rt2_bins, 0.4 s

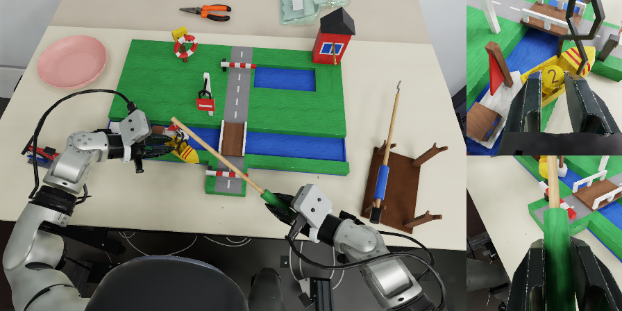R 242 -98 110, 45 81 -38, 87 -49 0, 18. L 357 131 84, 36 -80 -48, -90 -43 3, 18. Camera 79 -37 660, 42 4 -91, 9 -100 0

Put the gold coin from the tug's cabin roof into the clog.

0 128 128 128 128 128 128 255 127 127 128 128 128 128 255
